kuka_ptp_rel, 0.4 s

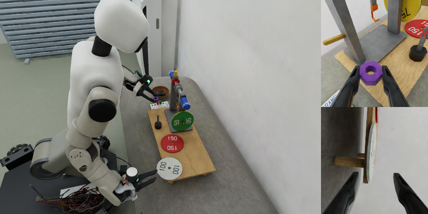R joints 19 -9 -33 16 -70 -37 -61, 135 -262 79, 94 33 -11, 10 4 99, 45. L joints -9 47 -39 -16 -24 -1 -1, 232 113 141, 68 -65 -35, -72 -68 -14, 26. Camera 41 -712 827, 19 73 -66, 97 -25 0

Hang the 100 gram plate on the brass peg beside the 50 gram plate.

R: PTP_REL {A1 -5.30, A2 0.50, A3 2.28, A4 -1.53, A5 -5.59, A6 4.66, A7 5.29}
R: GRIP(45.3)
L: GRIP(0.0)
